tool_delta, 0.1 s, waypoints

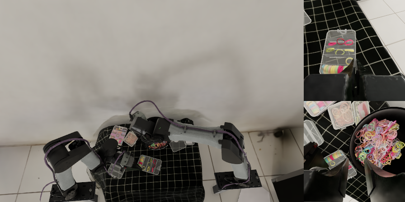R -40 877 334, -34 87 37, 74 0 67, 32. L -74 967 214, 93 24 -28, -29 -1 -96, 1. Camera 993, -1 84 54, 100 2 0

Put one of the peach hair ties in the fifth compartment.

R524522516497491508501 L500500500501500499499
